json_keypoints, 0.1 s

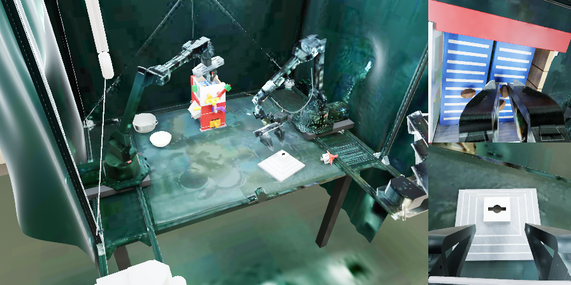R -157 -163 95, -68 -20 -71, -28 96 0, 55. L 253 -22 231, 18 -17 -97, 24 -95 21, 9. Camera -1021 484 936, 73 -30 -62, -38 -93 0
{"right": {"points": [-75.6, -138.9, 179.9, -146.2, -198.7, 94.9, -167.0, -127.1, 94.5]}, "left": {"points": [231.5, -1.1, 347.4, 256.5, -35.5, 234.2, 249.4, -7.9, 228.1]}}

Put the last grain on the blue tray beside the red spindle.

{"right": {"points": [-79.9, -139.5, 176.4, -150.2, -199.9, 91.4, -171.5, -128.0, 91.0]}, "left": {"points": [232.5, -1.5, 347.7, 258.3, -41.0, 235.5, 248.4, -2.5, 227.0]}}
